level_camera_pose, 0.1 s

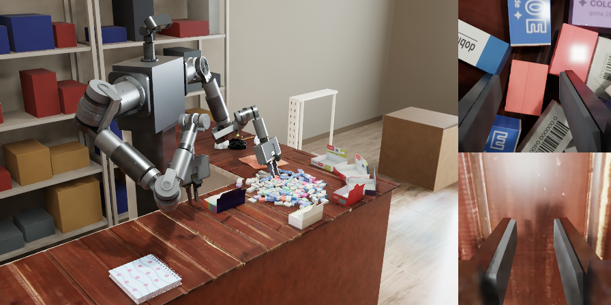R -135 785 1633, 9 99 -10, -77 0 -63, 20. L 210 839 2012, 32 93 -19, -51 -1 -86, 31. Camera 858, 0 34 94, 100 0 0
R466696658509599490423500437020 L552710753532593481449499414031

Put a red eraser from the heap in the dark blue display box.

R466696658509599490423500437018 L552710754528594482446500416032
